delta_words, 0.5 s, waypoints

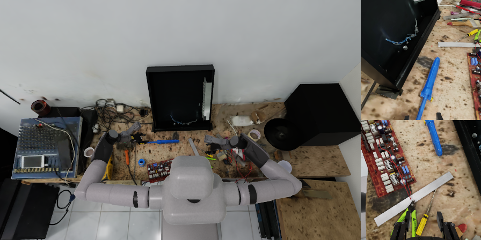R 164 1189 450, -56 81 17, 21 -5 98, 46. L -268 1215 538, 63 72 30, 43 0 -90, 49. Camera 1345, -1 87 49, 100 2 0

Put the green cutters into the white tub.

R left 8 down 83 near 50 tipaway 2 cw 7 tipleft 7 open 1 L right 0 open 1
